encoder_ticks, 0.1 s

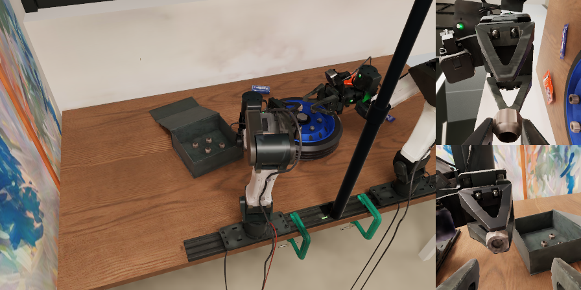R joints 12 90 31 65 -77 11, 272 -29 230, 4 100 0, 99 -4 -11, 52. L joints -15 77 24 51 65 90, 256 29 230, 19 -98 -2, -4 1 -100, 20. Camera -487 511 912, 68 -21 -70, -29 -96 0
2189,3067,2396,2788,1176,2178,52,1874,2925,2323,2633,2784,3071,20

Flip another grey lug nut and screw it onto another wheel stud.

2197,3059,2392,2793,1150,2135,52,1873,2917,2324,2631,2775,3069,14
